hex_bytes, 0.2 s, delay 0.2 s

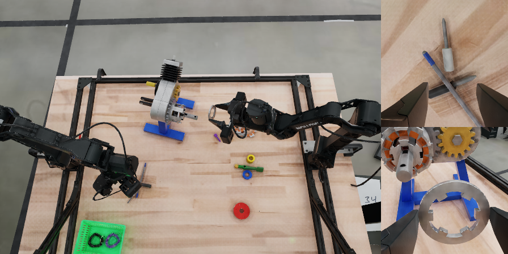R 64 911 425, -88 31 37, 39 2 92, 58. L -247 982 190, 23 95 -22, -70 32 64, 39. Camera 1053, -2 92 38, 100 3 0

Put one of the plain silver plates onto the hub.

8207C99888158557F36C7800800800800800800851
